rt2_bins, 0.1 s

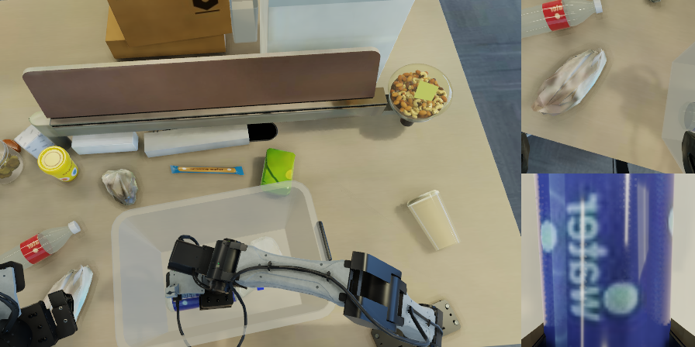R 236 107 56, -7 29 -95, 97 -20 -13, 53. L 269 358 302, 46 1 -89, 1 -100 -1, 98. Camera 112 30 951, 37 -14 -92, -35 -94 0

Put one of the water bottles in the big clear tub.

0 128 128 124 129 128 128 220 128 128 128 128 128 128 0
